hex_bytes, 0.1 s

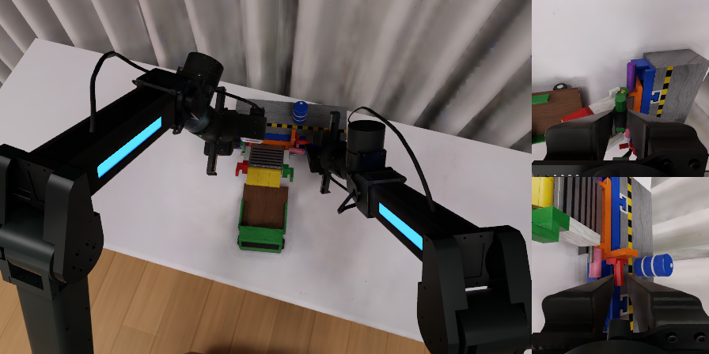R 93 674 367, -44 60 67, 7 -72 69, 14. L -64 644 350, 36 92 16, 10 -21 97, 14. Camera 763, 0 92 39, 100 0 0

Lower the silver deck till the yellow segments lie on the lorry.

7FF7F9800800800800D788047E6809800800800FFF
